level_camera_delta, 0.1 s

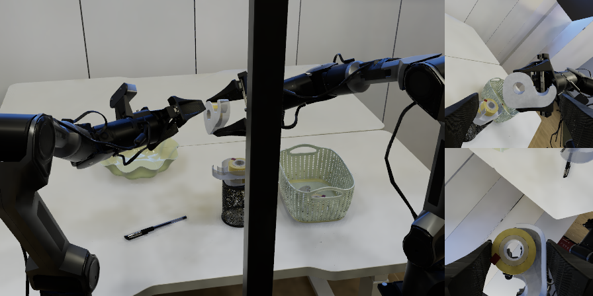R -8 459 1009, -93 36 6, 19 63 -75, 61. L -74 445 973, 74 6 67, 52 -67 -52, 99. Camera 737, 0 47 89, 100 0 0

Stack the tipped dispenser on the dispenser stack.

R507523490519484469489 L471543510511481538501
